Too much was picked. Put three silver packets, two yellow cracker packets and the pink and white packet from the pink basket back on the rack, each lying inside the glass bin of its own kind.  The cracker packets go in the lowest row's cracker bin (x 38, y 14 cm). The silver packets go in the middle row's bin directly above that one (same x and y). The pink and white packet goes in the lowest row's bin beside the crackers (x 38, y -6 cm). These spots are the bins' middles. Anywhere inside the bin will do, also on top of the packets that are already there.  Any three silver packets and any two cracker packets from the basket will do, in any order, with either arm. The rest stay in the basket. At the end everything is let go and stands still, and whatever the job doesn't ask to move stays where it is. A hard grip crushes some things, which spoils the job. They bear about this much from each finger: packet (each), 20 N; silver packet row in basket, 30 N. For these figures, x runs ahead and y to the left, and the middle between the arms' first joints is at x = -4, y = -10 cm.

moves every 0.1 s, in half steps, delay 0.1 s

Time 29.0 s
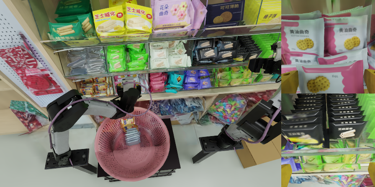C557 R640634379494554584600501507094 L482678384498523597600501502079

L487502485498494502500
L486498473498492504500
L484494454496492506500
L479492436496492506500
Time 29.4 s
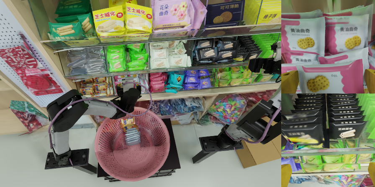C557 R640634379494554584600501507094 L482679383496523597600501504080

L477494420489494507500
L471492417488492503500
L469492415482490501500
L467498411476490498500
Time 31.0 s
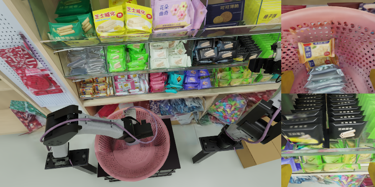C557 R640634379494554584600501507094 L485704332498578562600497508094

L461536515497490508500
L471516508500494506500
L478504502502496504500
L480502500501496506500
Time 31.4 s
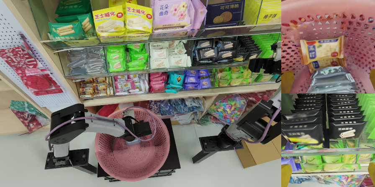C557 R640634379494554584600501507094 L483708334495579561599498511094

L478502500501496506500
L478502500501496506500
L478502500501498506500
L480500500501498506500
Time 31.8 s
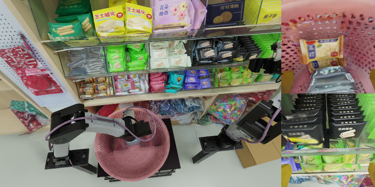C557 R640634379494554584600501507094 L482709333494579561599498511094

L486496501504498504500
L492494503
L496494504
L498494504
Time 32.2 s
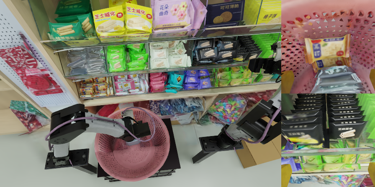C557 R640634379494554584600501507094 L480710333492579560599500512094

L500492504
L502492502
L502494502
L502494500
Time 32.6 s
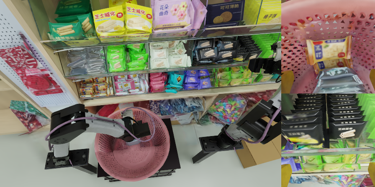C557 R640634379494554584600501507094 L480709334492578562599501513094

L502496500
L502496500
L502496500
L502496498
hold
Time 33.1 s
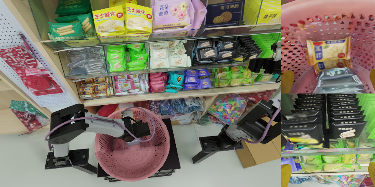C557 R640634379494554584600501507094 L480709334492578562599500513094

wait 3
L509514509500500498500
L516526519500500494500
L510544529500498496500
L501562538
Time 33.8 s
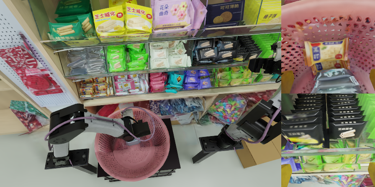C557 R640634379494554584600501507094 L482709336494578562599496514094

L491568533498498506500
L494562530
L502548522
L504542518
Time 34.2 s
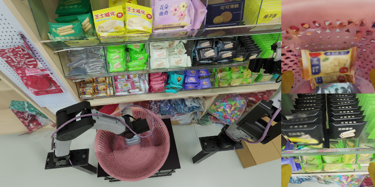C557 R640634379494554584600501507094 L480716340491578562599498516094

L499542516
L493544513496502506500
L493538509496502506500
L496532504496502506500
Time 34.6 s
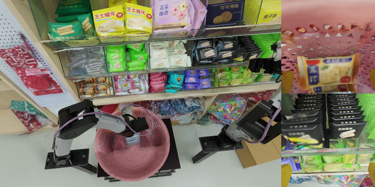C557 R640634379494554584600501507094 L479719343491578562599498517094

L500526502496502504495
L500526500496502504495
L500526500496502504493
L500526500496502504493
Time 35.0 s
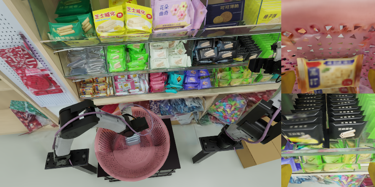C557 R640634379494554584600501507094 L478720343490578562599499516086

L500520500496502504493
L502510500498502500493
L506504500498502498493
L504502498498500498494
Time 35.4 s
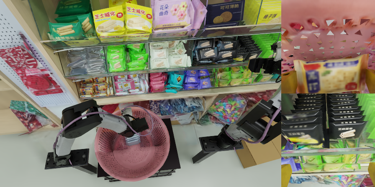C557 R640634379494554584600501507094 L478722343490578562599501516078

L502502498498500500495
hold
L494502496498498502500
L486502495498496504500
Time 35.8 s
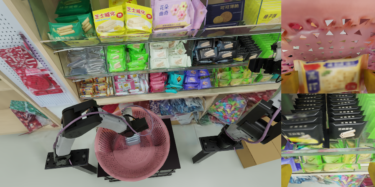C557 R640634379494554584600501507094 L478722343490578562599501516076

L489484491501496506500
L491464487503498506500
L489434487515502507500
L491406489528506506500
L483378487540512503500
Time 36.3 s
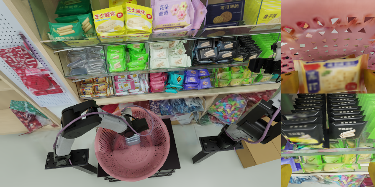C557 R640634379494554584600501507094 L477718341488577563599504514076

L469364483548514502500
L459382483544512502500
L465400485538510501500
L476434496528506502500
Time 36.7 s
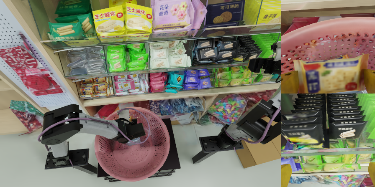C557 R640634379494554584600501507094 L475703337495565575600499507076

L484456503520502504500
L488470505516500503500
L488474503512500503500
L488476503512500503500
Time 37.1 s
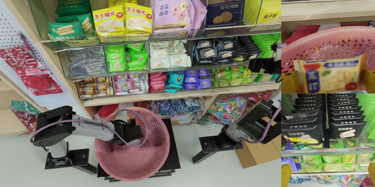C557 R640634379494554584600501507094 L474700337496562578600499506076

L490476501510500503500
L492478501510500501500
L496482502506500500500
L498490502
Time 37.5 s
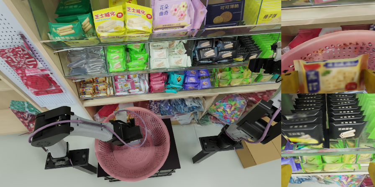C557 R640634379494554584600501507094 L473697337495559581600500506076

hold
hold
hold
hold
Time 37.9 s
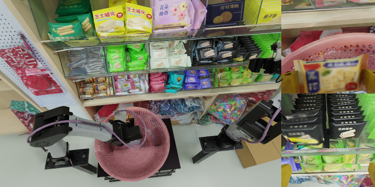C557 R640634379494554584600501507094 L472697338495558581600501506076

L499480514512504499500
L498458530524510500500
L476434544534512501500
L463416555540512499500
L436406565540510497500
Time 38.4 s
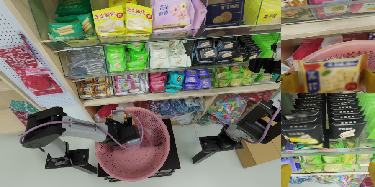C557 R640634379494554584600501507094 L466689342499546589600503500076

L420404566541508495500
L418400563543508492500
L427396562545508488500
L435396563547506484500
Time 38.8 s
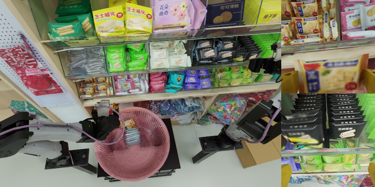C557 R640634379494554584600501507094 L447677351498529596600502502076

L439396563550504480500
L447406564550502480500
L455412564550500482500
L472446570539500491500
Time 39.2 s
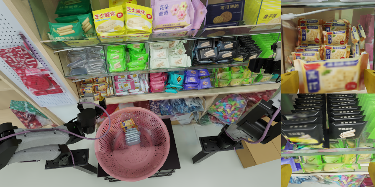C557 R640634379494554584600501507094 L432669361489511599599497511076

L484476573528502498500
L496496574520504502500
L500496572516506499500
L508476573521506494500
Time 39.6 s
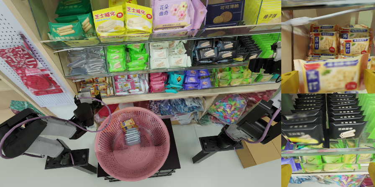C557 R640634379494554584600501507094 L426676370482510598598505518076

L512462577523506490500
L512464569523508488500
L511472561521508488500
L510494545515508493500
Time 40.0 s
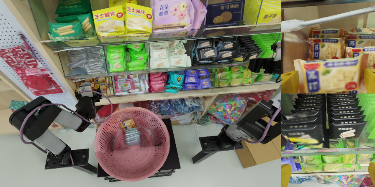C557 R640634379494554584600501507094 L425675380478507597598503522076

L511508537508508497500
L514502525508510497500
L514490519510510495500
L515490517508510495500
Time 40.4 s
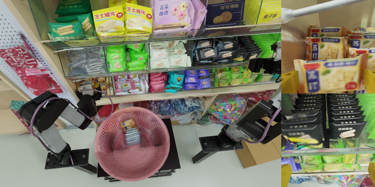C557 R640634379494554584600501507094 L424677382477506597597503523076

L515492515506510495500
L515492515506510495500
L515492515506510497500
L515492511506510497500
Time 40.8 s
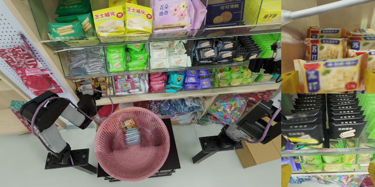C557 R640634379494554584600501507094 L424677383478505597597502522076

L513492507504508496500
L512490505504508496500
L512492505504508496500
L512492503504506498500
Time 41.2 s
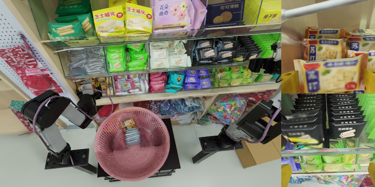C557 R640634379494554584600501507094 L424677384479505598598502521076

L512492503504506498500
L510492503504506498500
L512490503504506498500
L510492503502506498504
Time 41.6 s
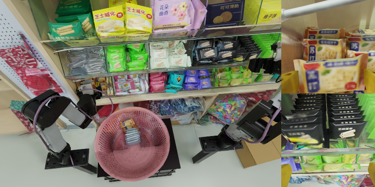C557 R640634379494554584600501507094 L424677384479504598598502521076

L510492501502506498500
L510492501502506498510
L502494498502500498508
L490506495496492500505
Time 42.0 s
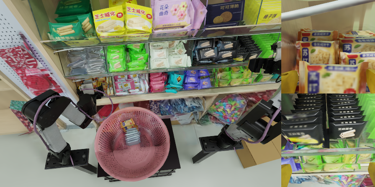C557 R640634379494554584600501507094 L427677385484504599599501516086

L485516493492490501500
L484526479484488503500
L483532462478488504500
L487532439471490506500
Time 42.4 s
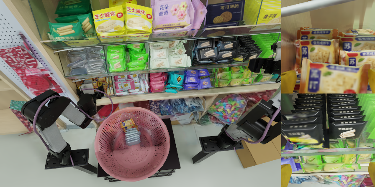C557 R640634379494554584600501507094 L427677384483506598599501517087

L489536417465492507500
L493538409463496507500
L494540407459498509500
L487546411459496509500
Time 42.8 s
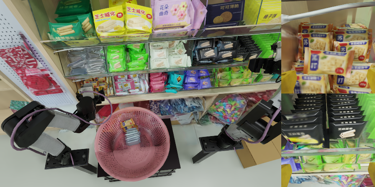C557 R640634379494554584600501507094 L431675373489516598599499512087

L481550410457494508500
L483560412455490506500
L487562413455486506500
L503558420457484505507
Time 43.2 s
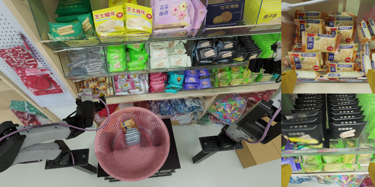C557 R640634379494554584600501507094 L435677361495531595600496507087

L514552423460480503507
L522554426458476503500
L526562426455472504500
L528570424453468506500
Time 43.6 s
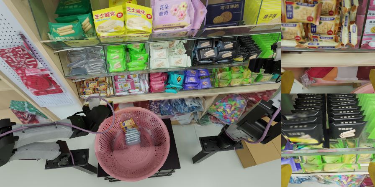C557 R640634379494554584600501507094 L450683350496553585599491510093

L531572422453464506500
L551574418449462506500
L567576413447462508500
L589576421452466504500
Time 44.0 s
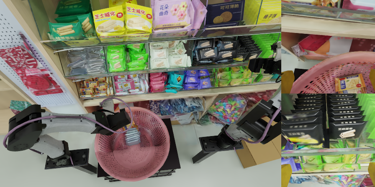C557 R640634379494554584600501507094 L466693341491571570597491521093

L600576430456470500500
L562578459467478505500
L529582484477484512500
L472574500486488521500
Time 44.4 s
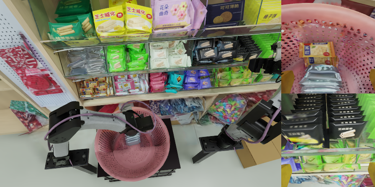C557 R640634379494554584600501507094 L486705334491584553594490532093

L447564510492488523500
L445536513498490520500
L449520508500494520500
L454514500502496520500
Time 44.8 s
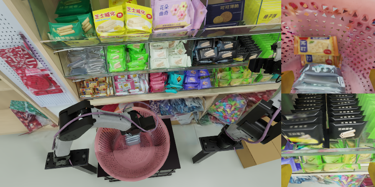C557 R640634379494554584600501507094 L485711335488586549593492536093

L454514498502498520500
L454514498502498522500
L452514498502498522500
L456510498502498520500
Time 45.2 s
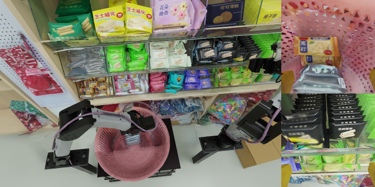C557 R640634379494554584600501507094 L484713335487586549593494536093

L464504501502498518500
L476498504503498512500
L488496505503500506500
L496494504
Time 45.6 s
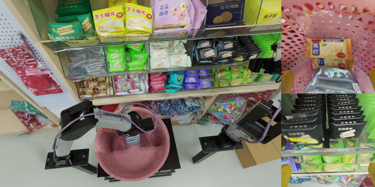C557 R640634379494554584600501507094 L479714335480585549593501537093

L500496502
hold
hold
hold
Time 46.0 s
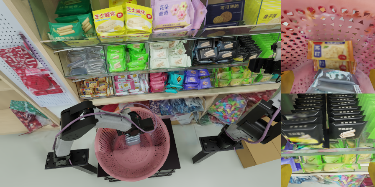C557 R640634379494554584600501507094 L479713335480584550593501536093

L507510511500502496500
L514522519503502492500
L508538527501500492500
L500552530500500496500
L496552526
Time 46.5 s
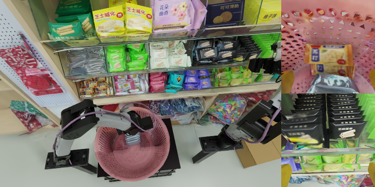C557 R640634379494554584600501507094 L478717338480584550592499538093

L500544522
L506532519500506496500
L511528517500506496500
L505528514500504498500
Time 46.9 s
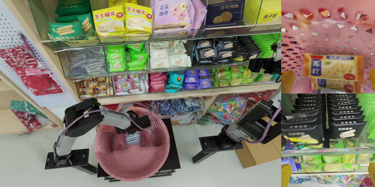C557 R640634379494554584600501507094 L476723341479584550592500539093

L501528510500502500500
L500522506
L504514504
L506510504500502498495
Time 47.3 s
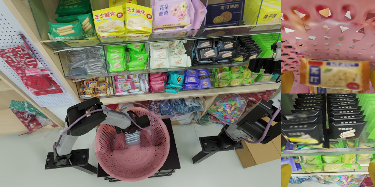C557 R640634379494554584600501507094 L475725342479584549592501539093

L508508505500502500495
L506508504500504500493
L506508504500504500493
L508504505500502498493
